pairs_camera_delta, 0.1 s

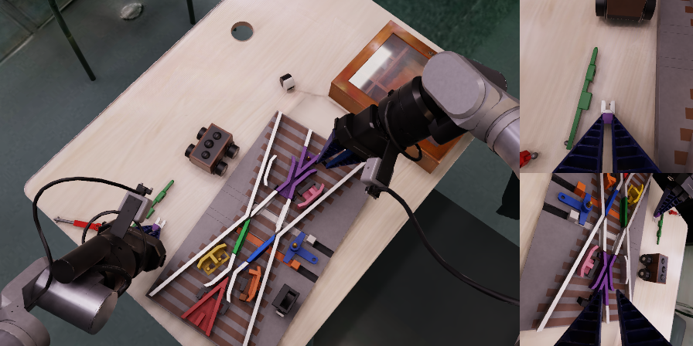R 116 -18 983, -60 45 66, -79 -43 -43, 20. L -197 106 1036, 28 -26 92, 90 40 -16, 11. Camera 1024, 0 -34 -94

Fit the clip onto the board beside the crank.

R: position x=+0 y=+0 z=+0 rotation rx=+0.0 ry=+0.1 rz=+0.0 | L: position x=-2 y=+0 z=+0 rotation rx=+0.0 ry=+0.0 rz=-0.3 grip=-11
